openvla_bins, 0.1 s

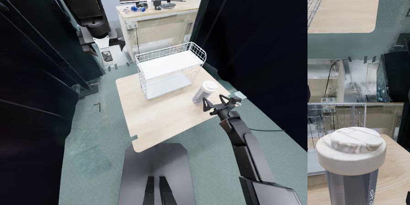R 336 -27 490, -17 -80 58, 98 -16 7, 99. L -194 -222 370, -16 12 98, -93 32 -19, 99. Base. Camera 544, 0 -50 -86

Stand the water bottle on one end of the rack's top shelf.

127 122 134 128 127 129 253 128 128 128 128 128 128 253 128 128 128
